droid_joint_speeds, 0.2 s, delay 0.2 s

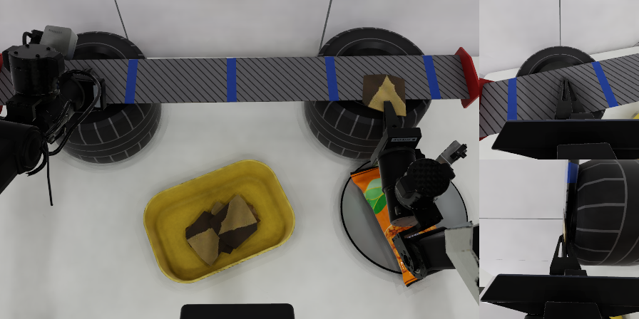R joints 20 106 -29 -78 -18 90, 422 -236 161, 100 3 0, 0 0 -100, 0. L joints -10 106 -79 5 0 0, 480 261 170, 83 -14 -54, -16 -99 0, 0. Camera 5 -2 851, 42 1 -91, 1 -100 0

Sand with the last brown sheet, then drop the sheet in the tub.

[0.18, 0.14, 0.05, -0.21, -0.18, 0.00, 1.00, 0.00, 0.00, 0.01, -0.01, 0.01, 0.01, 1.00]
